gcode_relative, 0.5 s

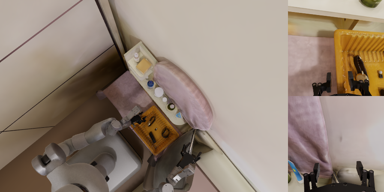R 565 -220 327, 95 16 -26, 16 -99 -2, 71. L 470 105 57, 70 -19 -68, -1 -96 26, 32. Camera 463 77 1577, 7 8 -99, 77 -64 0

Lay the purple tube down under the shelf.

T2 G91 G1 X-15.4 Y21.0 Z48.3 A0.9 B-2.2 C-0.7 S55.7
